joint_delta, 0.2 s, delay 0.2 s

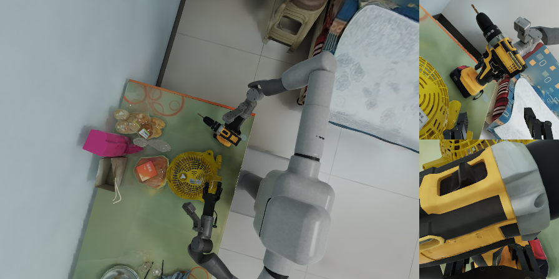R joints 29 85 -85 -102 62 -19 35, 261 -219 101, 28 83 -48, 84 -45 -29, 48. L joints 3 50 23 -121 -75 45 -26, 269 7 218, 8 -95 -29, -63 -27 73, 72. Camera 315 -116 1396, 2 -6 -100, -96 -27 0

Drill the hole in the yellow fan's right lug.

R501499501503499497505524 L500500500500500500500501
